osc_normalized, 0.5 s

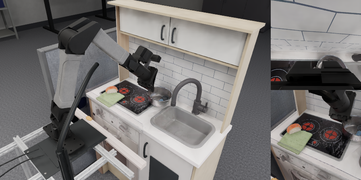R 458 -62 112, 72 -8 -69, 0 -99 11, 4. Camera -245 -619 682, 61 58 -54, 69 -73 0

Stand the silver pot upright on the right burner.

[-0.171, 0.339, 0.009, 0.001, 0.003, 0.014, 1.00]
